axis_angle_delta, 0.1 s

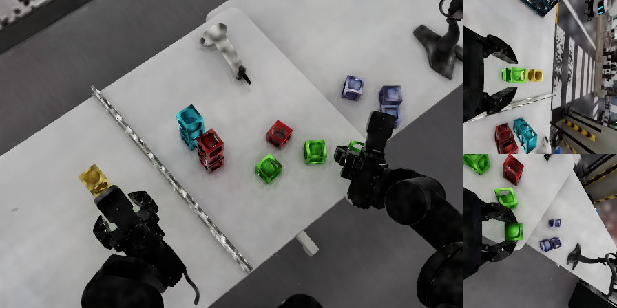R 298 -491 40, 31 -46 -83, -83 -56 -1, 44. L 518 19 131, 71 0 -71, 1 -100 1, 67. Camera 153 16 1167, 28 -23 -93, -64 -77 0

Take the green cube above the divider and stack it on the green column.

right position: 0.0 1.0 3.0; rotation: 0.49 -0.37 0.79 6.2; gripper: 0.0
left position: -1.8 -0.4 2.0; rotation: -0.14 -0.62 -0.77 5.6; gripper: 6.8
